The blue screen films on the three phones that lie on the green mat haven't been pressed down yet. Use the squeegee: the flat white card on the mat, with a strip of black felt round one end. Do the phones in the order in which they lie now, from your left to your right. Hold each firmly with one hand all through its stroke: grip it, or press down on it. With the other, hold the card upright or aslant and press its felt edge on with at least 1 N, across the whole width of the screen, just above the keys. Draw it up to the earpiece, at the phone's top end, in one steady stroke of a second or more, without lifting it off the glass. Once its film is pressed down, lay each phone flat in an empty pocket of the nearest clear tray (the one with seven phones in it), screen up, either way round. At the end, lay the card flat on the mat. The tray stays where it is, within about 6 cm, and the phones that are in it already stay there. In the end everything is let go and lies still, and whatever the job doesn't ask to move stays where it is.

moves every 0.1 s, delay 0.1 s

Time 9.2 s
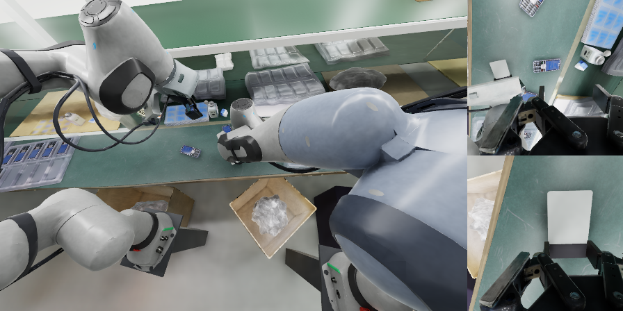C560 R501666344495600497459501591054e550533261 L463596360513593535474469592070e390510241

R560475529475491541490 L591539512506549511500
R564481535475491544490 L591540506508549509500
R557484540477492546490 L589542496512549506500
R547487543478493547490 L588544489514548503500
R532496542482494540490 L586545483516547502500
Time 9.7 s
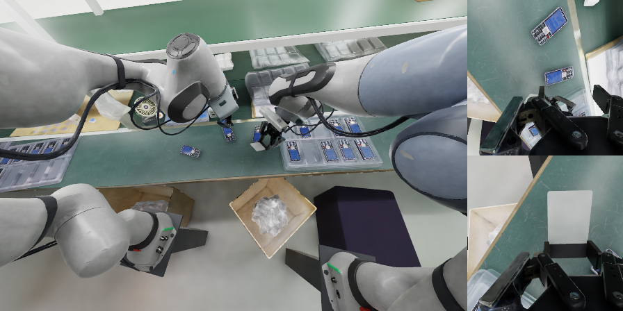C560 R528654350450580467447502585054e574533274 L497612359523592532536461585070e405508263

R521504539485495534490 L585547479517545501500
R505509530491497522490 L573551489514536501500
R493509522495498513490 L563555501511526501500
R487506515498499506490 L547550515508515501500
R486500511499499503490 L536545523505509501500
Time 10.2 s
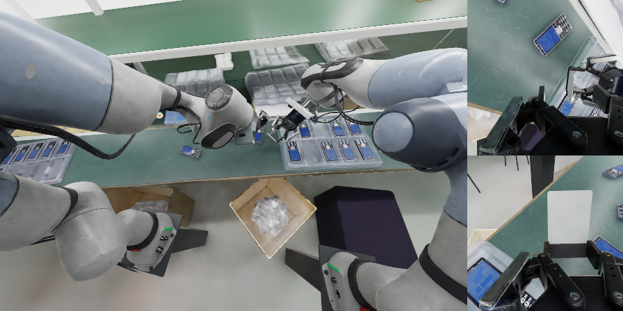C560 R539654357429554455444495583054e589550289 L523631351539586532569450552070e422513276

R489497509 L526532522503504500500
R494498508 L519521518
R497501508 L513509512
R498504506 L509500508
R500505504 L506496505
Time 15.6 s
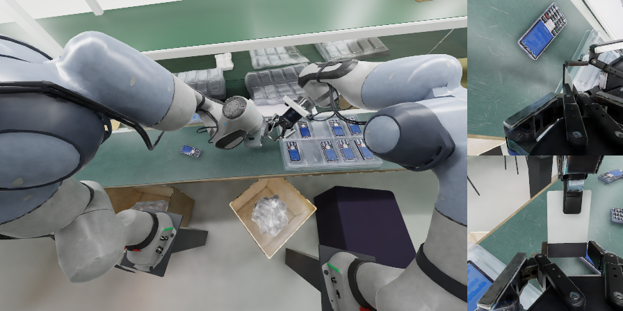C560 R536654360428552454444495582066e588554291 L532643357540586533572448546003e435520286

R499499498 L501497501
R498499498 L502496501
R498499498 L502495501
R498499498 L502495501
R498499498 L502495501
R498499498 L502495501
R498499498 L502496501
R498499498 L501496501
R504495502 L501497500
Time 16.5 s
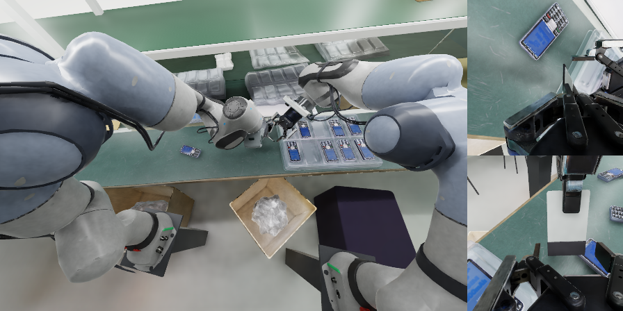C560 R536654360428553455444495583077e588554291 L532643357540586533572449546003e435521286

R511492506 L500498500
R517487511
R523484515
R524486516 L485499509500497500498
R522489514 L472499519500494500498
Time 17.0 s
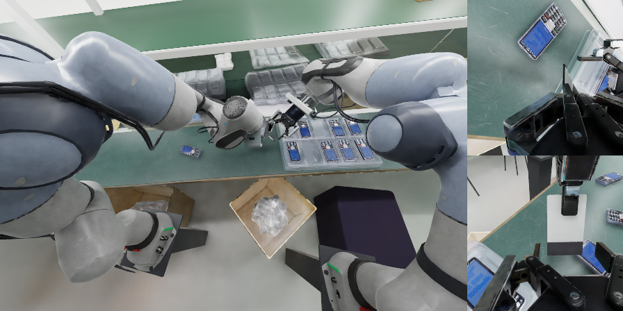C560 R538651362427552454444494582077e589554291 L532643357540585533572448546003e435521286

R513495510501498499500 L449499534501489499498
R504500506503497498500 L431500544501486499498
R491505502508494499500 L418500546501484499498
R480507499514491500500 L413500543500483498498
R459507495526484501500 L412499538500483498498
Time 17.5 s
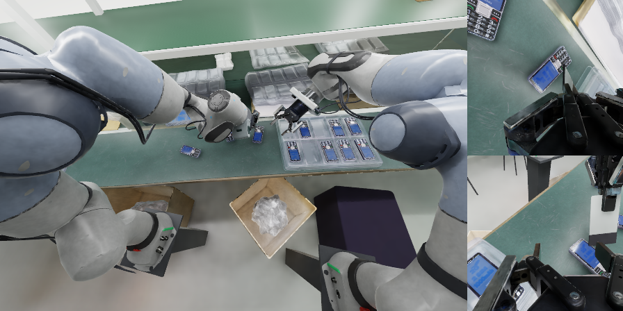C560 R540646365427552455443489581077e590553290 L514642373536584540564447556003e430519288

R442507491535479502500 L412498533500483498498
R431505485540475501500 L411498528500483498498
R427502480542472501500 L410498524500483498498
R430501479542470500500 L409498520501483498498
R434502480541469499500 L408498517501482498498
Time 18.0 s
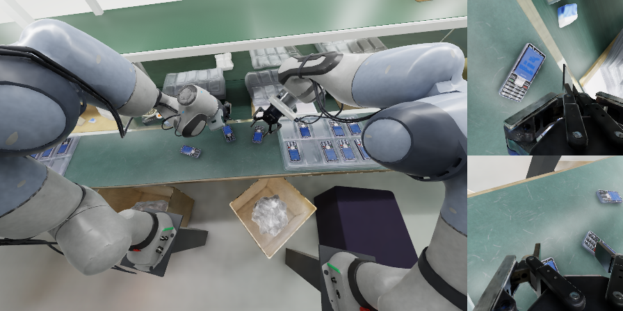C560 R514648364436567463426457552077e578547286 L482642389528583548548445568003e421517291

R437503483540467499500 L408498512501482498498
R438504486539466498500 L408498507501482498498
R437505488538465497500 L407498503501482498498
R436505490537464496500 L406497501501482498498
R434504491535462494500 L406497495501481498498
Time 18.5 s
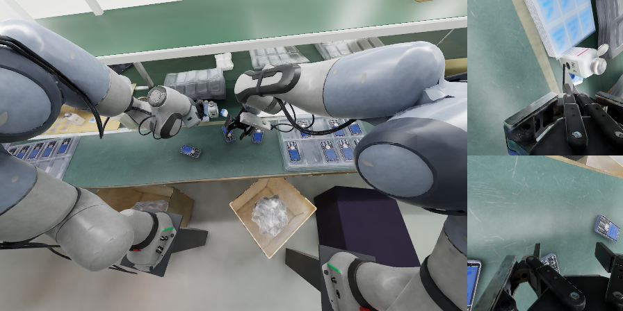C560 R485649358450584477415447493077e565540277 L448642397517582555530442576003e413515291

R433503493534461493500 L406496490501481498498
R430502497532460493500 L407496484502481498498
R426503501531460492500 L408496481502481498498
R424508505529459491500 L409496475502480498498
R423513508529459489500 L409496472502480499498
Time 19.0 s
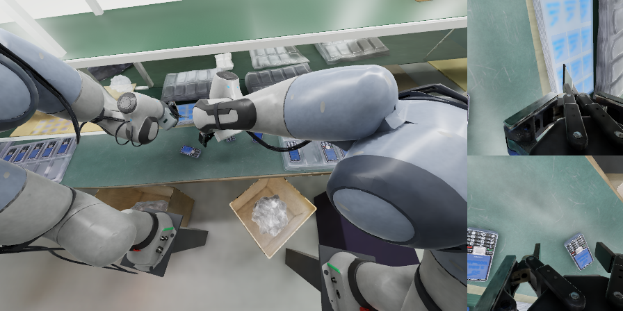C560 R461647351466594491427467440077e552541271 L416641397506580559511441580003e406513289

R432525511524464489500 L423496473502483499498
R443536512520469490500 L436496475502487500498
R464540516513480493500 L460496482501492501498
R482540519508488495500 L478496488501496501498
R495528520505494497500 L490496493
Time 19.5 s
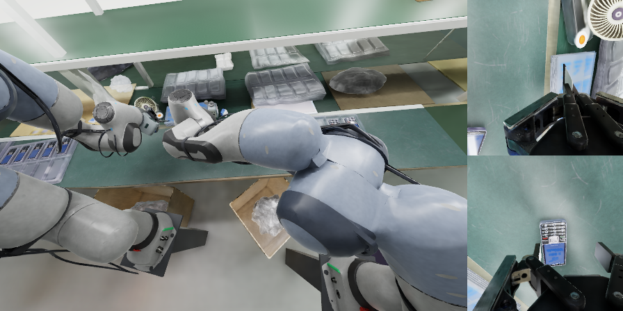C560 R436655349479598505459496409077e536557269 L389641391495579561491439579003e400512286

R501515519504496498500 L493496495
R501505515503497498500 L493496495
R500501512503497499500 L493497495
R500501510502498498500 L494497495
R501503509502498498500 L496497496
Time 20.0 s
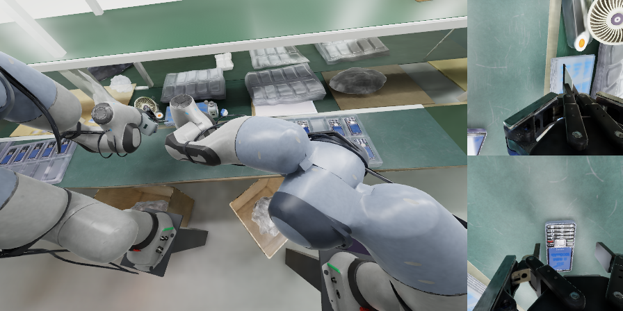C560 R435659351479598506461498408077e534564270 L388641390494579561491439578003e400512286

R501504508 L497498497
R500505506 L498498499
R499504503
R499502501
hold
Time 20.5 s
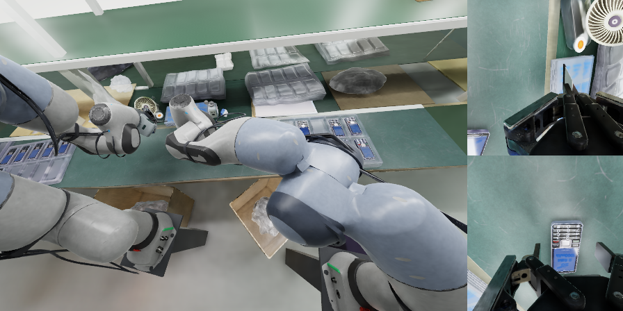C560 R435660354481598508462500407077e534566271 L387640389494579561492438578003e399511284

R500498499
R500498498
R501498498
R501499498
R501499498
R501499498
R501499498
R501499498
R501499498
R501499498
R501499498
R502499499
R502499499
R502499499
R500508497
R498518495500499500500
R498526495
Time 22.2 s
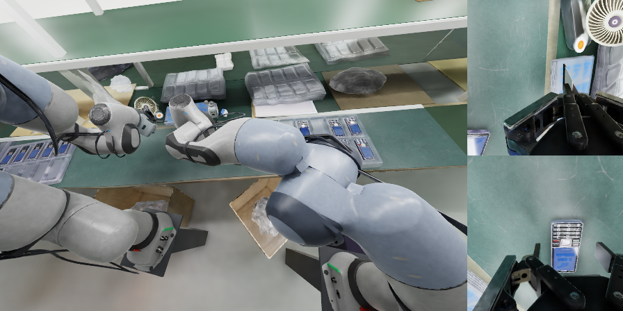C560 R435661353481598507462500407077e533567271 L387640389494579561492438578003e399511284

R496532497
R495531501
R494528504
R493520506
R493513506502500502500
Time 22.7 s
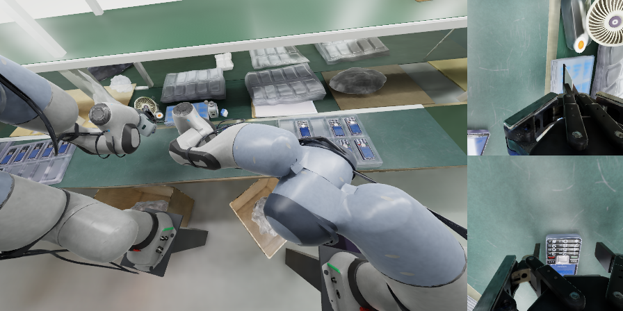C560 R436669351483598506463499407077e533569271 L387640389494579561492438578003e399511284

R492507507502500502500
R492505507502500503500
R492504507502500503500
R492504507502500503500
R493505506
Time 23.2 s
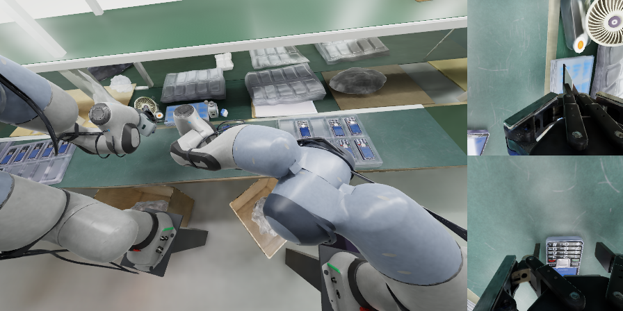C560 R436670351482598506463499407077e533570271 L387640389494579561492438578003e399511284

R494505505
R495504504
R497502502
R498500501
R499498500
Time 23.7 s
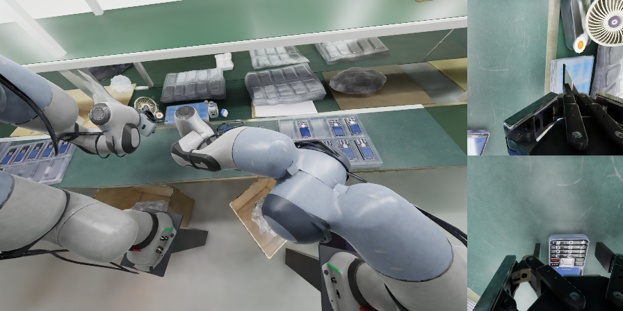C560 R435672353481598508463500407077e532572272 L387640389494579561492438578003e399511284

R500498499
R500498498
R501499498
R502500498
R502500499
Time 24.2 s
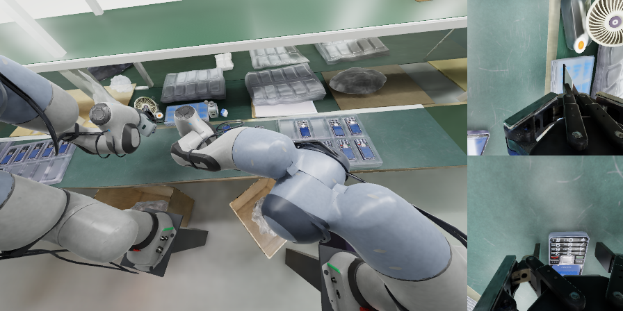C560 R434672353480598508463500407077e532573272 L386640389494579561492439579003e399511284

R502500499
R502500499
R502500499
R502500499
R502500499
R502500499
R502500498
R502500498
R501500498500499499460
R501499499500500499460
R501499499500500499460
R501499500500500500460
R501499500500500500460
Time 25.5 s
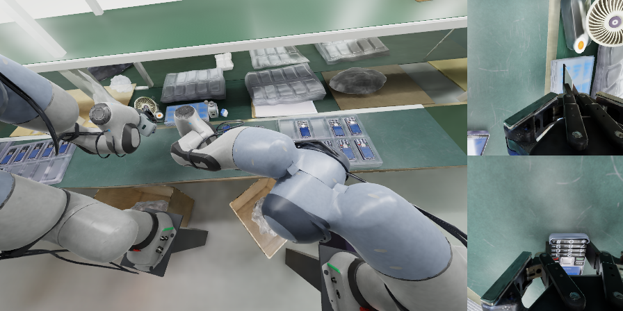C560 R434672352481598507463500407050e532573272 L386640389494579561492439579003e399511284

R500499500500500500460
R500499500500500500460
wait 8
R505489500500499500490
R509478500500498500490
R526464500500493499490
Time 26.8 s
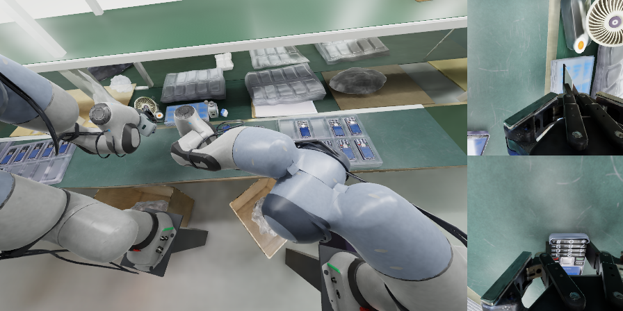C560 R434671353480598507464500407050e533571272 L386640389494579561492439579003e399511284

R542453498500489499490
R567462496499483498490 L517501501500504500498
R586474493499479498490 L534501502499507500498
R598488490499477498490 L559502504499513500498
R602497489499476499490 L577502505499517500498
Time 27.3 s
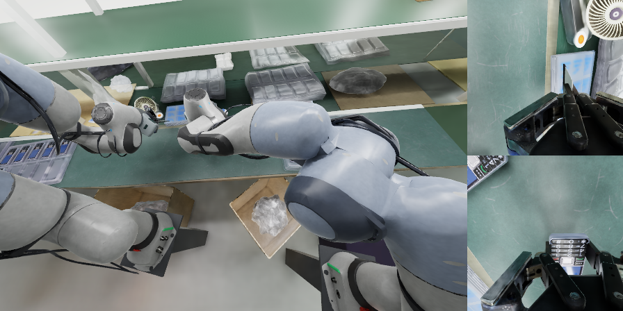C560 R452658355481598504482501402050e543554273 L392640390496579561495439579003e400511284

R601501487499476500490 L587502501499519500498
R598500488500476501490 L589503498498520500498
R595498490500476502490 L587503494498519501498
R593497491500476502490 L586504491498519501498
R591496492500477503490 L584505485498519502498
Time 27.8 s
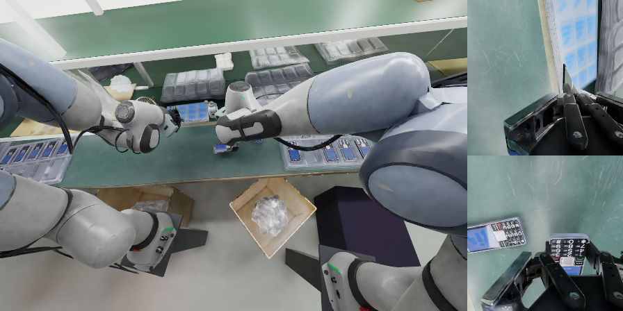C560 R486659352484599497513499401050e561537273 L421640389510579561512439578003e405512284

R589495494500477504490 L583505481498519502498
R581495494500480505490 L582505476498519502498
R573495495499482505490 L580505473498520503498
R558496495499486505490 L578505469498520503498
R545497495499488504490 L576504466499520503498
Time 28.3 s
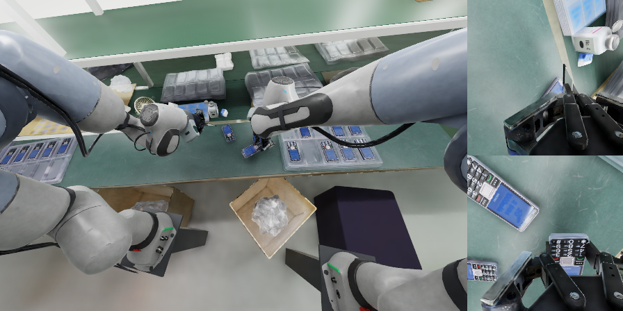C560 R524659350486598491547498411050e578528270 L458641378527579555532439572003e412512283

R529500496499492504490 L572504462499520503498
R519502497499495504490 L568504460499519503498
R508505498499498504490 L562504459499519504498
R501508499499500504490 L559504458499518504498
R496512501500502504490 L553504459500517504498
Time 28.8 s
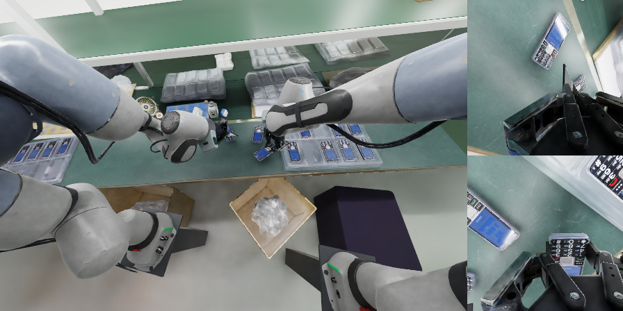C560 R537661348486598488557498418050e583526269 L486642361539580546549440563003e418512281

R494516503500503504490 L548504461500516504498
R494519506501503504490 L541504463500515504498
R493522507501503504490 L536504465500514504498
R494522508501503504490 L532503466501513503498
R494521509501503504490 L531503466501513503498
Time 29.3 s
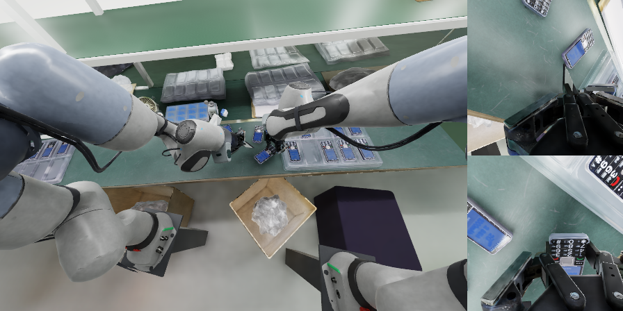C560 R537665346486598487558497419050e583527270 L504642345546581537560441554003e422513278

R495518510501503503490 L529506472501511503498
R495515510501503503490 L527508480501509503498
R496511511501503503490 L521511492501507503498
R496508512501503503490 L517514502501505503498
R496506512502503502490 L513515508501503503498
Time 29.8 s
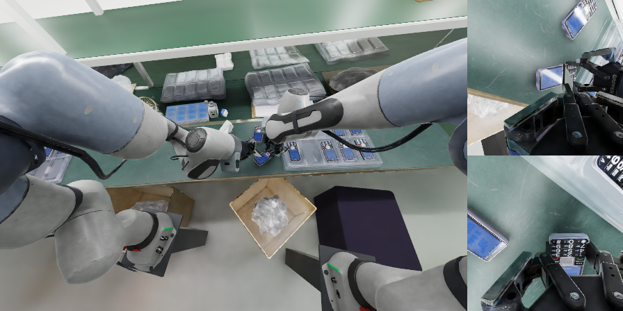C560 R536670346485598486558497418050e583529272 L514644335549581532565441548003e426514277

R496505512502503502490 L512516511501502502498
R496505512502503502490 L512515511501502502498
R497505512501503502490 L512515511502502502498
R497505510501503502490 L512514511502502501498
R497504508500503502490 L513513510502502501498
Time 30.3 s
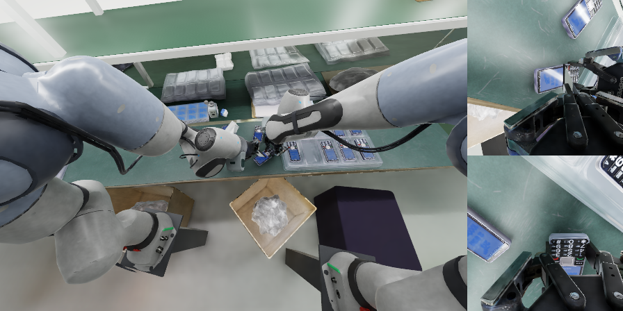C560 R536670347484598488557499418050e583530273 L518649337548582532566442548003e431517281

R497502506 L511511510502502501498
R497501504 L509509509502502501498
R497499502 L506505507502502501498
R498499500 L503503505502502501498
R499498498 L501501504502502501498
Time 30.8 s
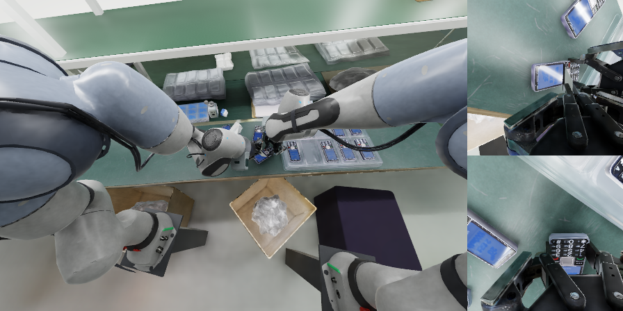C560 R535672349482598488555500416050e583531274 L521653339548582531566443548003e436520283

R501499498 L500499503502502501498
R502499498 L500499503502502501498
R502499498 L500499503502502501498
R502499498 L500499502
R501499498
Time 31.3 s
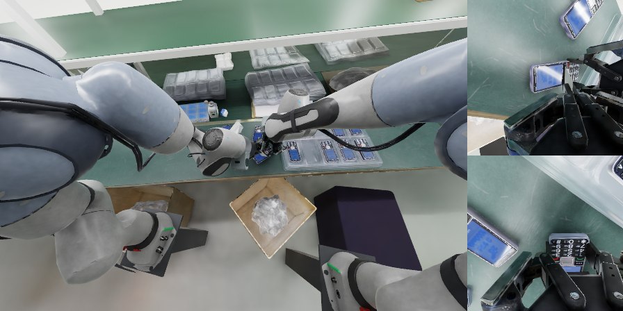C560 R535672349482598488555500417050e583531274 L521653340548582532567442547003e436520284

R501499498
R501499498
R501499498
R501499498
R501499498
R501499498
R501498499
R501498499
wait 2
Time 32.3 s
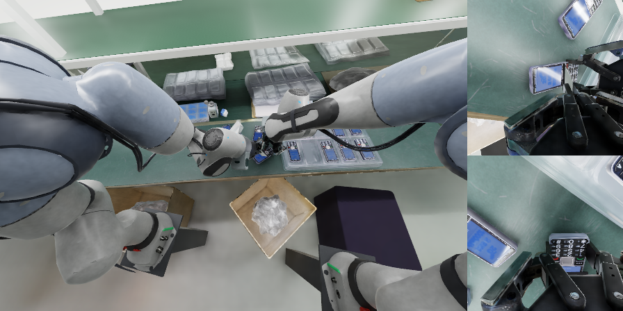C560 R535672349482598488555500417050e583531274 L521653340548582532568442546003e436520284

hold
hold
hold
hold
hold
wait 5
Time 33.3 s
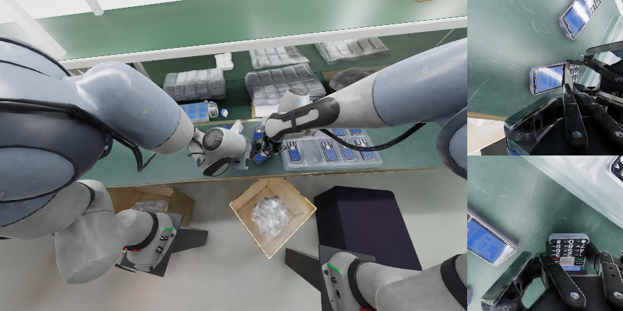C560 R535671349483598488556500417050e583531274 L521653340548582532568442546003e436520284

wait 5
L503501501
L506503503
L506508503
L504513502
L503517502
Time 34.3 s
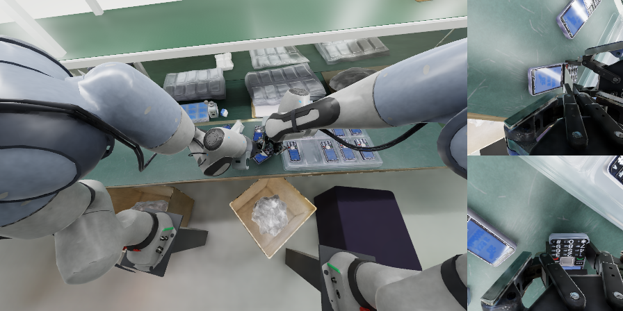C560 R536671349483598488555500417050e583531274 L522653340548582532568442545003e437521284

L502518501
L502515501
R497500500 L500514502
R496500500 L497513500
R496500500 L494513498
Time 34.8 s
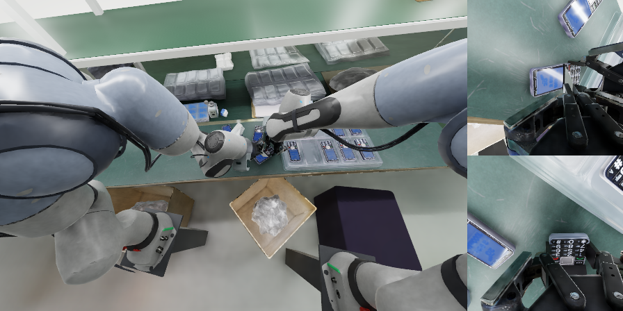C560 R537671348483598488555499417050e584531274 L523655340549581533567441545003e439522285

R496500500 L491513496
R496500500 L488514494499500502498
R496500500 L485514492498500503498
R496500500 L483514490498500503498
R497500500 L482514489498500504498
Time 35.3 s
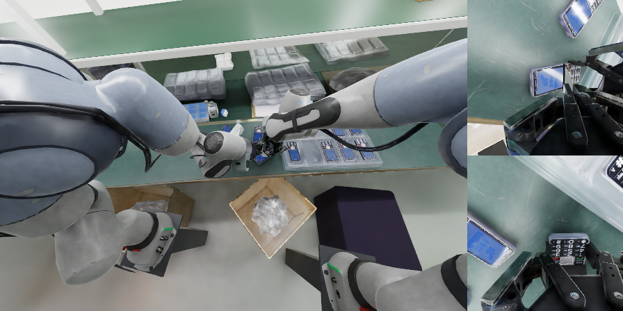C560 R536671348483598488555500417050e583531274 L523655340550580533567440545003e439522285

R498500500 L480513488497500504498
L479512486497500504498
L477511485497500505498
L475511484496500505498
L474510483496500506498
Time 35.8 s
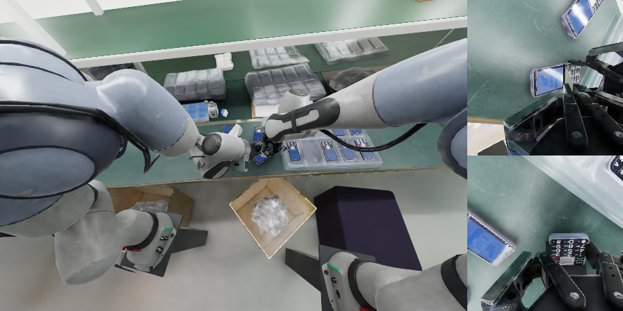C560 R535671348483598488556500417050e583531274 L522655340550580533566440545003e439522285

R502500503 L472510482496500506498
R503500503 L471510481496500506498
R505500504 L470510480496500506498
R506500505 L469511479496500506498
R507500505 L468511478496500506498
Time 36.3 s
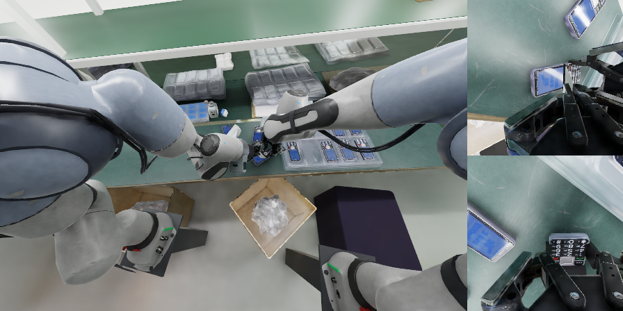C560 R534671347482598488556500417050e583531274 L520655338550580533567440545003e438522284

R507500505 L467512478496500506498
R507500505 L467512477496501506498
R506500505 L466513477496501507497
R506500505 L466513477495501507497
R506500505 L466513476495501507497
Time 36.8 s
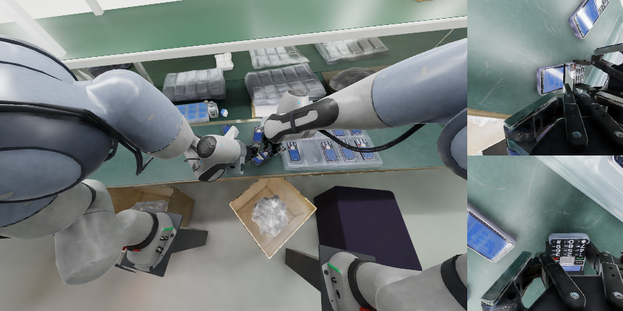C560 R534671347482598488556500417050e583531274 L517655337549580533567441545003e437521284

R506500505 L465513476495500507497
R506500504 L465513476495500507497
R505500504 L464513475495500507497
R505500504 L464513475495501507497
R505500504 L464512475495501507497
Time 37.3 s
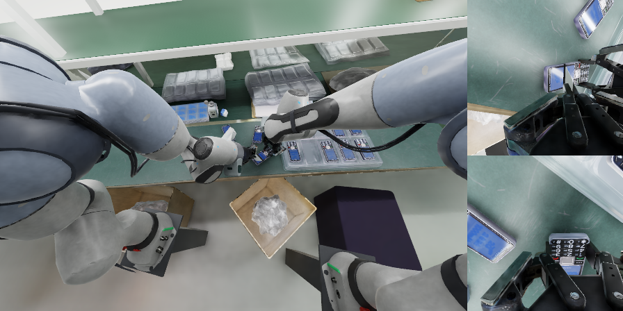C560 R534671348482598488556500417050e583531274 L514655335549581533567441545003e436520283

R505500504 L464513475495501508497
R505500504 L464512475495501508497
R505500503 L463512475495500508497
R504500503 L462512474495500508497
R504500503 L462513473495500508497
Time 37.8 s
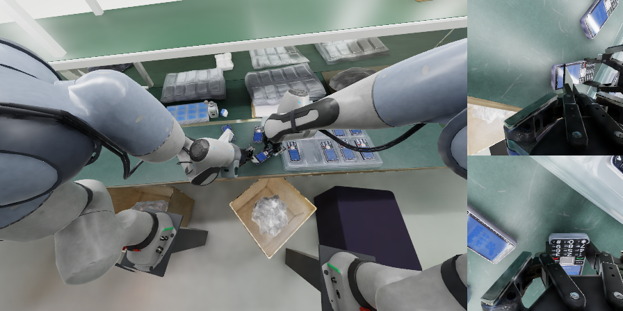C560 R534671348482598488556500417050e583531274 L511655333548582532568442546003e434519282

R504500503 L462504473495500508497
R504501502 L462496473495500507497
R503501502 L463486474495501507497
R502501501 L466477476495501506497
R497502497 L475475483497501504498
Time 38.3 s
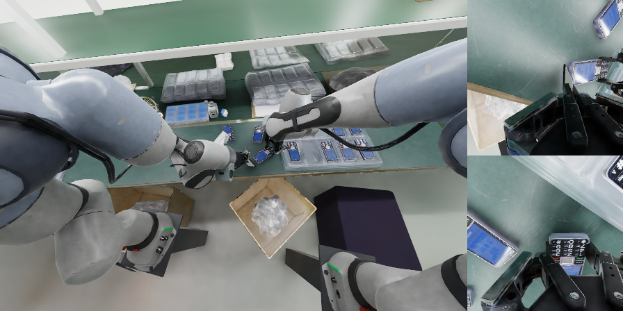C560 R537671350482598489554500416050e584531274 L504656328544585530570447547003e430516279

R494502494 L481479488498500502498
R493502493 L484488491
R494502493 L485497492
R496502494 L500500500500500500498
R499502496 L500500500
